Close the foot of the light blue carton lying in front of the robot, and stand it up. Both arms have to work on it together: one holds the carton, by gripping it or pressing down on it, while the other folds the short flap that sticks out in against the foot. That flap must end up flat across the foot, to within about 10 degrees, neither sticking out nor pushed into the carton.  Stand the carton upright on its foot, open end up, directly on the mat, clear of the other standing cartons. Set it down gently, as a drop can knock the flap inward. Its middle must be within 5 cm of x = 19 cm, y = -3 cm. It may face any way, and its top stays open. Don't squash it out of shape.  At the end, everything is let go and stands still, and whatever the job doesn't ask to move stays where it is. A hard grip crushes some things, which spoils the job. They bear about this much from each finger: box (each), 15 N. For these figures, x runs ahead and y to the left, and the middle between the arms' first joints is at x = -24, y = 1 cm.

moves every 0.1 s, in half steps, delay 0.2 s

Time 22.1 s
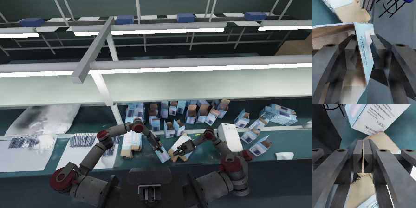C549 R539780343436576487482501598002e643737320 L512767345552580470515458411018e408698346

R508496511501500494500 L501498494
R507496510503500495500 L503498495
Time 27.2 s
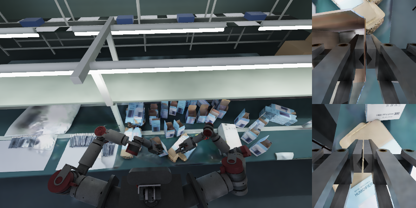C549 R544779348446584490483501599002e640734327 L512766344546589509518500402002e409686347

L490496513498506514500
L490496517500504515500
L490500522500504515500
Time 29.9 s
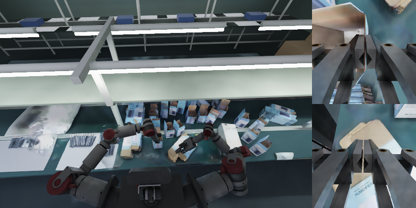C549 R544779348446584490483501599002e640734327 L504768367521598503509501400002e427680339

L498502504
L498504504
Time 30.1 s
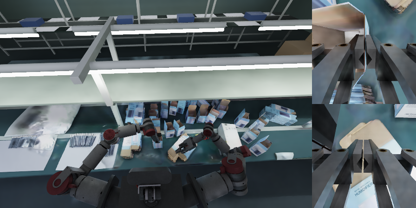C549 R544779348446584490483501599002e640734327 L504769368522598503509501400002e427680339

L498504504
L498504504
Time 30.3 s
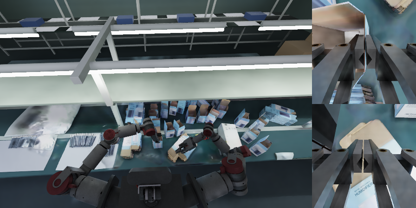C549 R544779348446584490483501599002e640734327 L504769368522598502509500400002e427680339

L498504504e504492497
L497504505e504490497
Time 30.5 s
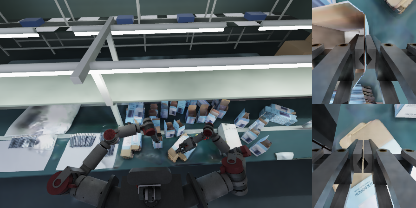C549 R544779348446584490483501599002e640734327 L504769368522598502509500400002e428680339

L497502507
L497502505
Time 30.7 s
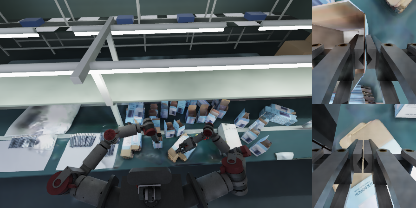C549 R544779348446584490483501599002e640734327 L504770368521598502508500400003e428680339

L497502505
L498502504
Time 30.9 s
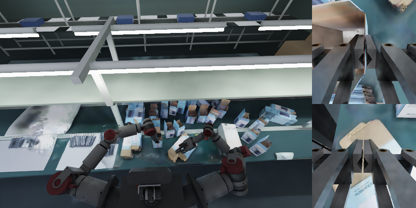C549 R544779348446584490483501599002e640734327 L504770368521598502509500400003e428679338

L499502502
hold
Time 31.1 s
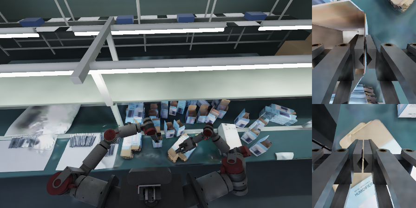C549 R544779348446584490483501599002e640734327 L504770369521598503509501400003e428680338

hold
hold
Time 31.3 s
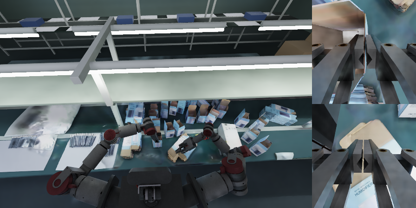C549 R544779348446584490483501599002e640734327 L503770369521598503509501400003e428680338

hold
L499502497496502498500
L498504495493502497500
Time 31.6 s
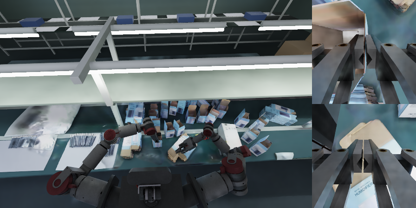C549 R544779348446584490483501599002e640734327 L503770369521598503509501400003e428680339

L500504496492498498500
L498504495492498498500
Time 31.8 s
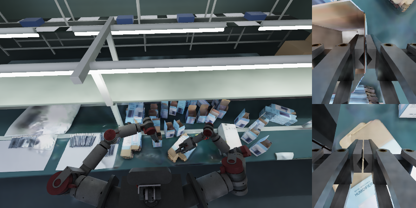C549 R544779348446584490483501599002e640734327 L503771369522597501508499400002e428680338

L500504491493500497500
L498502495493500497500
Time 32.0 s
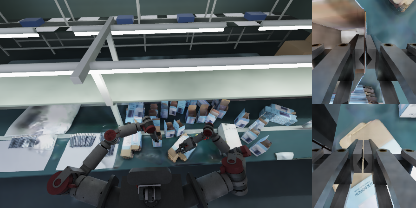C549 R544779348446584490483501599002e640734327 L503771369523597498509496401002e428681338

L497502496495500497500
L500502496
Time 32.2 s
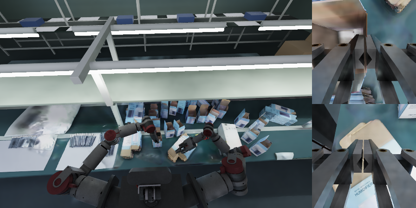C549 R544779348446584490483501599002e640734327 L503771368524597496509494401002e428682338

L499502497498498499500
L496502498498494499500
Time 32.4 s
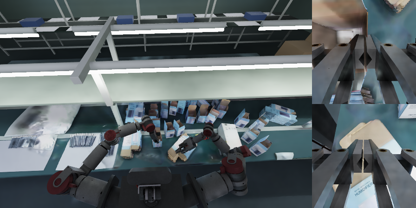C549 R544779348446584490483501599002e640734327 L503771368524597495509493401002e428682339

L494500499496494498500
L495500502
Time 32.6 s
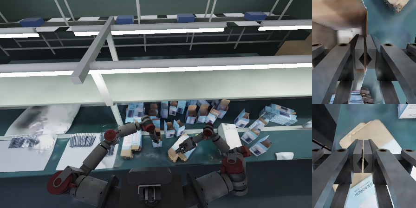C549 R544779348446584490483501599002e640734327 L503772367524597495511492401002e427682339

L497500501500496500500e494488504
L496500498500494500500e491484505
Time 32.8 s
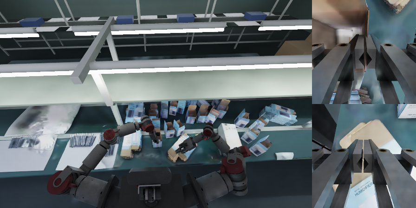C549 R544779348446584490483501599002e640734327 L502772368525597494512491401002e426682340

L495498502500494500500
L496498503
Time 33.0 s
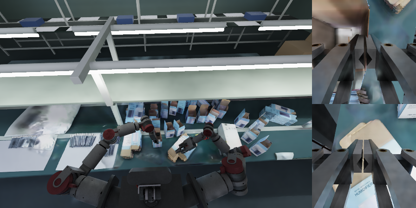C549 R544779348446584490483501599002e640734327 L502772367525597495515491402002e425681340

L497500501500496500500
L496500500500494500500
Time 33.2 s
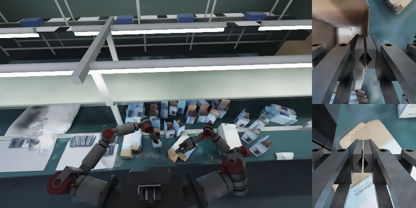C549 R544779348446584490483501599002e640734327 L502772367525597495516491402002e424680341

L496498500
hold
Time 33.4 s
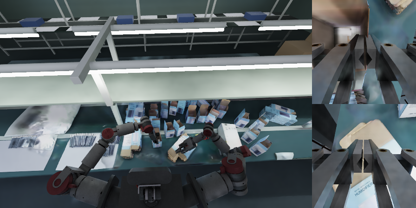C549 R544779348446584490483501599002e640734327 L502772367525597496519491402002e424680341

hold
hold
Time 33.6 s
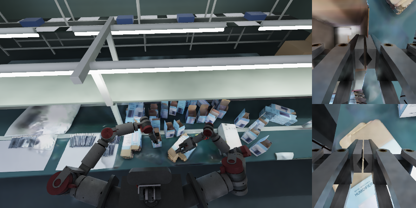C549 R544779348446584490483501599002e640734327 L501772367525597496519491402002e423679341

hold
hold
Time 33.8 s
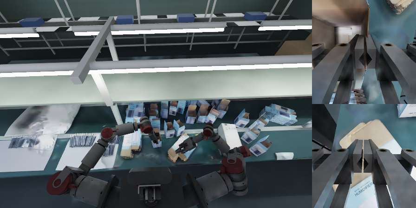C549 R544779348446584490483501599002e640734327 L501772367525597496519491402002e423679341

L500500500504500500520
L500498500511500501520
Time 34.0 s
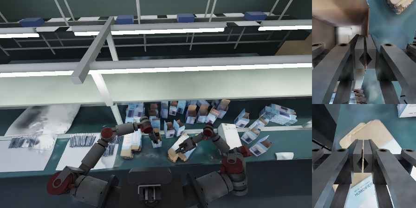C549 R544779348446584490483501599002e640734327 L501772367525597496519491402002e423679342

L499496502514500502512
L499494502516500503500
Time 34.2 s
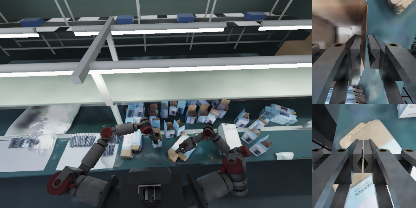C549 R544779348446584490483501599002e640734327 L501772367525597499519494402020e422678342

L497480501509502500500
L496468500
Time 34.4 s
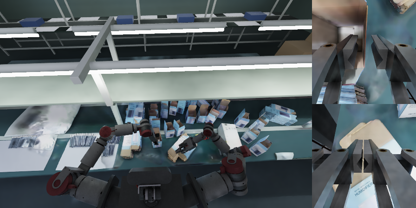C549 R544779348446584490483501599002e640734327 L501771367523597504520500402021e420676342

L489450495
L483434490502500496500
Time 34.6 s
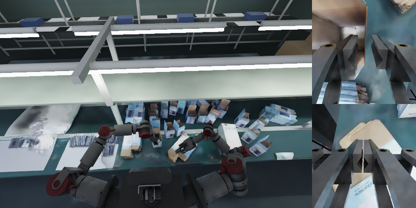C549 R544779348446584490483501599002e640734327 L500768367524597505519501402021e419673343

L472422480503500488510
L459418470504500482510
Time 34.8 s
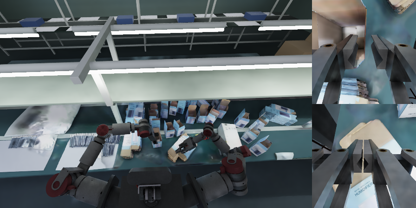C549 R544779348446584490483501599002e640734327 L499762366525597505519501402021e415669344

L462432478504500482511
L472448485505498485506
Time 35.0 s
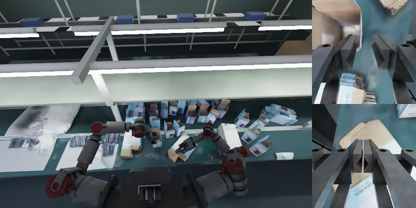C549 R544779348446584490483501599002e640734327 L494753362530595506519500402029e406664345

L484474492503498493500
L496492500
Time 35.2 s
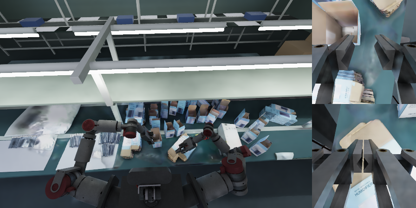C549 R544779348446584490483501599002e640734327 L491748360535593507520500402034e398662346

hold
L500500496
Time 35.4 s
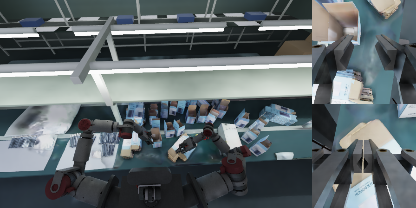C549 R544779348446584490483501599002e640734327 L491747360536593508520501402034e395661346

L500500496
hold
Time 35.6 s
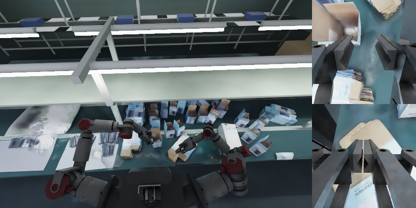C549 R544779348446584490483501599002e640734327 L491747360536593508520501402034e395661346

hold
hold
hold
